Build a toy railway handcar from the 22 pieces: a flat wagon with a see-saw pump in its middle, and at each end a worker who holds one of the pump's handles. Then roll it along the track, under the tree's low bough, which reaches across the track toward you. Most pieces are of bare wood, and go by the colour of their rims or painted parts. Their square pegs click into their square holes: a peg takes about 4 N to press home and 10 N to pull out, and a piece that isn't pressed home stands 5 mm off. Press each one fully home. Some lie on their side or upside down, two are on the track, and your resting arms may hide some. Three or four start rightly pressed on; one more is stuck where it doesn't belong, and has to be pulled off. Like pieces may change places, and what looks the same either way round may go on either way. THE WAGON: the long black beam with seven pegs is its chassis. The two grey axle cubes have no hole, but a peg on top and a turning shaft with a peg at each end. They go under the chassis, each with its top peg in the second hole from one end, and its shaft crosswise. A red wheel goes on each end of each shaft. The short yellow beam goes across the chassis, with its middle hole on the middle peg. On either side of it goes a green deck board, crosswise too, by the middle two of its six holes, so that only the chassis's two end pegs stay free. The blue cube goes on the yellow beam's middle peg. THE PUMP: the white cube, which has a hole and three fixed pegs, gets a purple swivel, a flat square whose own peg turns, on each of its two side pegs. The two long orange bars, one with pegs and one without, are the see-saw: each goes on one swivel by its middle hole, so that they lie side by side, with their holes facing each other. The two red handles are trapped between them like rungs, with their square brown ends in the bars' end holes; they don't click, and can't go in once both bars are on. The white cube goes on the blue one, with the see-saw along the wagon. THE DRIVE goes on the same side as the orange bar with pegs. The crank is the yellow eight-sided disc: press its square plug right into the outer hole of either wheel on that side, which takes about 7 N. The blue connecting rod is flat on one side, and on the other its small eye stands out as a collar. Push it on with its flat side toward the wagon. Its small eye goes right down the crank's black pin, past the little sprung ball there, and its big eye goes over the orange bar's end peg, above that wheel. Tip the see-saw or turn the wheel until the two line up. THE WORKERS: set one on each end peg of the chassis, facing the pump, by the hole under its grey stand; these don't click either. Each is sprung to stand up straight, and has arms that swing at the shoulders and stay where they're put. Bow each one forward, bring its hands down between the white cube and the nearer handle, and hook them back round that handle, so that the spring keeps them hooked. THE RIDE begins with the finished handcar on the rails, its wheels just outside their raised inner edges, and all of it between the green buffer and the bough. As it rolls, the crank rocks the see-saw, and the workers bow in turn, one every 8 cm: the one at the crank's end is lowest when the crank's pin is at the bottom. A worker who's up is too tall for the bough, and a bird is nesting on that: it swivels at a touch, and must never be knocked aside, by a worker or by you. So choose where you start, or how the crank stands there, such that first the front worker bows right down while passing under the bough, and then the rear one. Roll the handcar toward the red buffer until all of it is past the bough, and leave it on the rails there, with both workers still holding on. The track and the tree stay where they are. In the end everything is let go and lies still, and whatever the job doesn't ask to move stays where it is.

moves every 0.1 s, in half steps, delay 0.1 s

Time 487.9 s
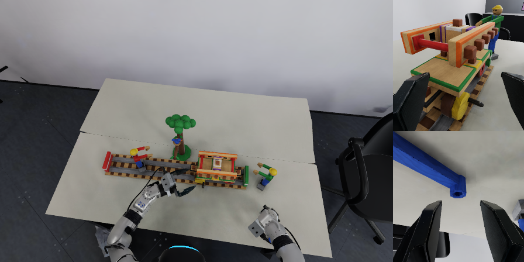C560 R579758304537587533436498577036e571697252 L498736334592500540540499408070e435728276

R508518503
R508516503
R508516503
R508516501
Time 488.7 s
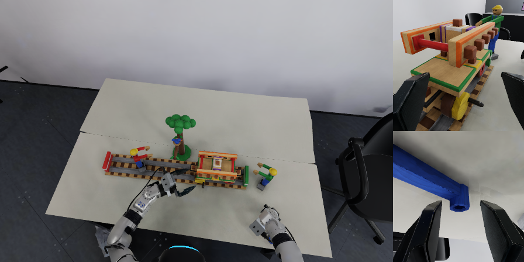C560 R581763305537587533436498577036e571699254 L498736334592500540540499408070e435728276

hold
R500502498500500500464
R500502498500500500464
R500502498500500500478
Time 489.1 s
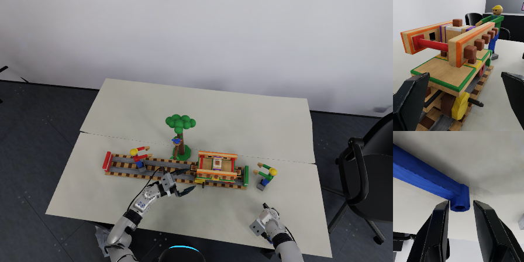C560 R581763305537587533436498577019e571699254 L498736334592500540540499408070e435728276

R500500498500500500486
R500500498500500500486
R500500498500500500486
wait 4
R500474498 L494504499495488509500
R500446498498502502490 L490508497490478517500
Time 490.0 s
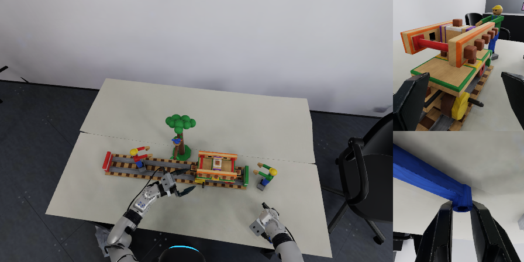C560 R581763305537587533436498577015e571699254 L498736334591501541541499409070e434728276

R486442501501514514490 L485512487484472524500
R472456505505524526490 L482514484482470522500
R462476504505530534490 L478518480480470522500
R462482506507534533490 L476518480480470522500
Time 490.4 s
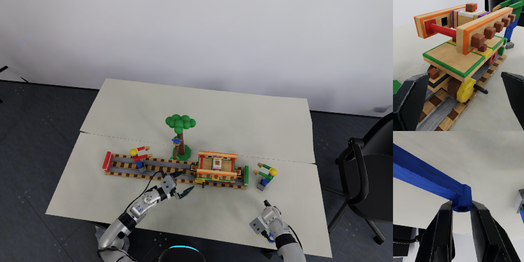C560 R578754305532590531444492583015e571695252 L494738332581518556557499418070e428725273

R463488508507534533490 L472514483482470524500
R463488508507534533490 L472514485482468524500
R461490508507534535490 L481510490487480515500
R457492510507534535490 L491506495493490507500
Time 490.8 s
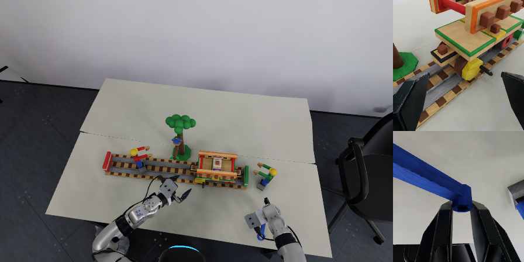C560 R573753306520594528464480591015e571695252 L491741329567534566570499429070e425722272

R457494508505534536490 L494500501
R457498508505532536490 L494498503
R455498508505532536490 L496498500
R453498511507532535490 L496498502
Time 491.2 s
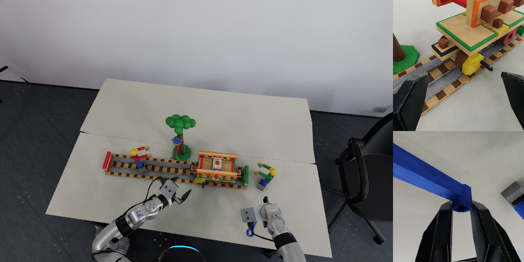C560 R567753306510596528485474595015e571695252 L490741329566535566571499429070e425722272

R451498511507534535490 L496498502
R451498509507532535490 L494498503
R451498511507532535490 L496500502
R453498511507532535490 L496500502
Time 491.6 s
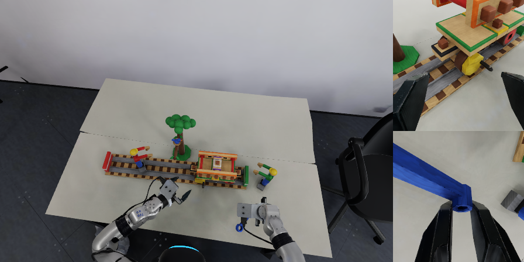C560 R560753308496595531513469594015e571696252 L490741329566535566571499429070e425722272

R453498511507532535490 L496500502
R451498511507532535490 L496500502
R449498511507532535490 L496500502
R449498511507532535490 L496500502
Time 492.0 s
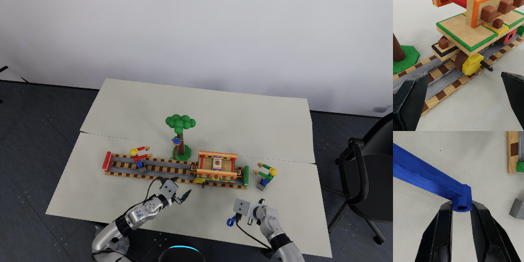C560 R554754309487592536534470589015e571697252 L490741329566535566571499429070e425722272

R449496511507532535490 L496500502
R447496513507532535490
R447496513507532535490
R447496511505532536490
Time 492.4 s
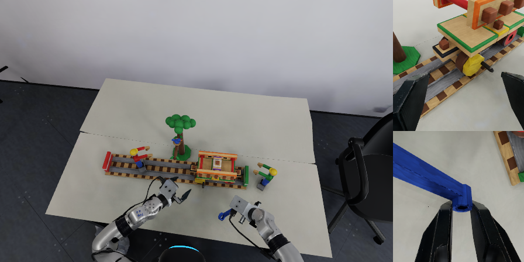C560 R546755310477587544558476578015e572699252 L490740329566535566571499430070e425722272

R449496511507532535490
R447496513508532537490
R447494513510530537490
R445492515510530537490
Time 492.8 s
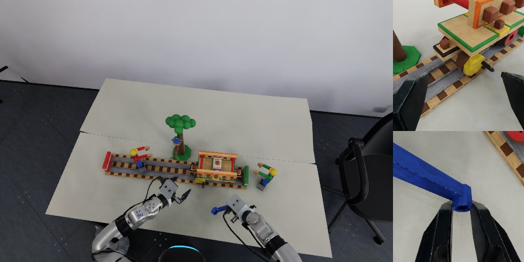C560 R540757310471582550574486566015e572701252 L490741329566535567571499430070e425722272

R445492515510530537490e500536498
R445492517510532537490e498542498
R448488519510532537490
R450484521511532535490
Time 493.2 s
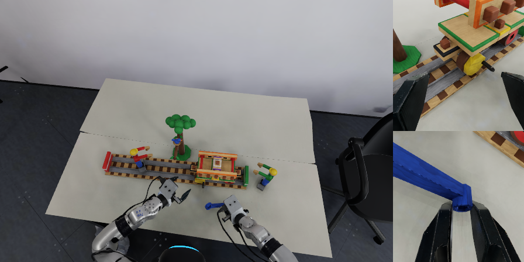C560 R531758312466572560588501548015e571709251 L490741329566535567571499430070e425722272

R449488517509532535490
R449490517509532535490
R452490519509532535490
R452490519509532535490
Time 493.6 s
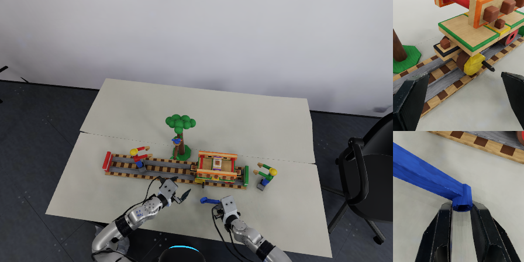C560 R524759314466564569594517531015e569717251 L490741329566535567571499430070e425722272

R454490519509532535490
R453492517509532535490
R458494518509532533490
R460494520509532531490
